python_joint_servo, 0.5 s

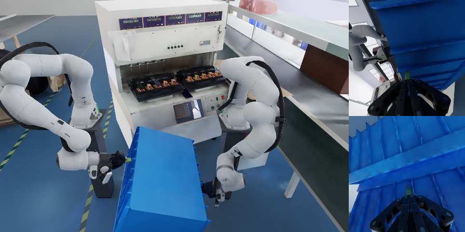R joints 16 -100 156 -92 -63 148 8, -309 -196 -354, 14 85 -51, -97 22 9, 0. L joints -41 -73 -133 -128 19 147 -39, -333 154 -53, 40 -84 -37, -2 40 -92, 0. Camera -1183 -102 800, 83 1 -55, 1 -100 0
right.servo_j([0.284, -1.750, 2.731, -1.609, -1.103, 2.576, 0.143])
right.gripper.move(0.000)
left.servo_j([-0.713, -1.274, -2.318, -2.235, 0.332, 2.570, -0.681])
left.gripper.move(0.000)

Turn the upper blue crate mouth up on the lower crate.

right.servo_j([0.228, -1.753, 2.803, -1.562, -1.199, 2.451, 0.191])
left.servo_j([-0.659, -1.240, -2.208, -2.283, 0.389, 2.657, -0.601])
